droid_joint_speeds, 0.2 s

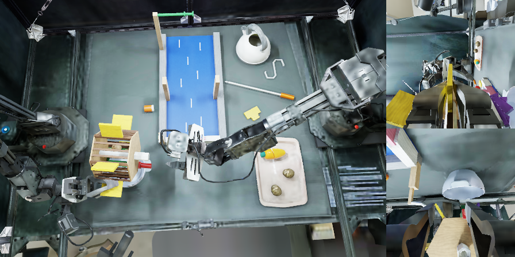R joints 19 19 9 -58 26 74, -116 89 125, 12 76 -64, -99 16 1, 38. L joints -86 5 62 -84 -91 115, -197 234 181, -4 -100 3, 5 -3 -100, 6. Camera -316 27 970, 32 -1 -95, -6 -100 -1

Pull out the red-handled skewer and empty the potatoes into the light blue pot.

[0.02, 0.23, -0.31, -0.09, -0.01, 0.02, 0.40, 0.00, 0.00, 0.00, 0.00, 0.00, 0.00, 1.00]
